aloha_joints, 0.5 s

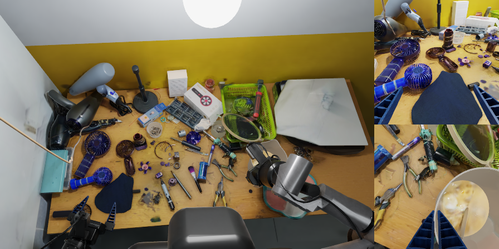R joints -27 -85 12 -139 108 -80 117, 337 -258 151, 38 9 -92, 52 -84 13, 4. L joints 54 12 26 -133 -69 -42 -8, 238 318 105, 93 -24 -28, -25 -97 0, 101. Camera 73 17 1111, 43 -2 -90, -3 -100 1
[0.938, 0.207, 0.459, -2.327, -1.205, -0.738, -0.142, 1.00, -0.468, -1.492, 0.217, -2.431, 1.877, -1.403, 2.037, 0.04]

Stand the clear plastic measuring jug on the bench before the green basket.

[0.938, 0.207, 0.459, -2.327, -1.205, -0.738, -0.142, 1.00, -0.791, -1.499, 0.622, -2.429, 1.941, -1.317, 2.112, 0.00]
